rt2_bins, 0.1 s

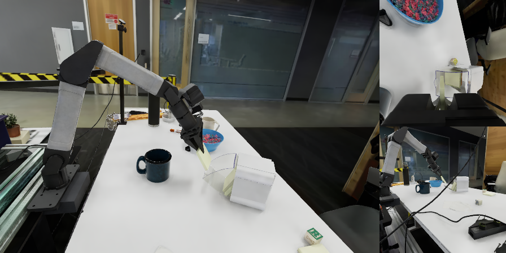R 469 29 141, 59 -5 -81, 73 -39 56, 8. Camera 294 -530 484, 20 90 -40, 98 -18 9

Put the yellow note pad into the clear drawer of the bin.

0 129 127 127 128 128 128 255
